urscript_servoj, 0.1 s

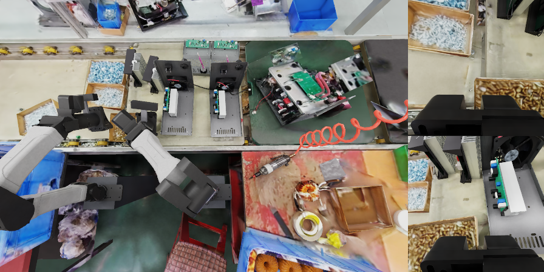R joints 48 98 67 -30 26 50, 290 11 140, 62 3 -79, -10 -99 -12, 3. L joints -5 84 53 -34 5 -8, 296 208 130, 42 -11 -90, 2 -99 13, 2. Camera 82 -227 853, 23 0 -97, -1 -100 0
servoj([0.8448, 1.7076, 1.1639, -0.5246, 0.4602, 0.8659]) # right
rq_move(245) # right
servoj([-0.0805, 1.4599, 0.9306, -0.5963, 0.0822, -0.1433]) # left
rq_move(249) # left

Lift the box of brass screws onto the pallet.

servoj([0.8421, 1.7287, 1.0949, -0.4618, 0.4485, 0.8616]) # right
rq_move(255) # right
servoj([-0.1072, 1.4928, 0.8787, -0.5430, 0.0600, -0.1818]) # left
rq_move(255) # left
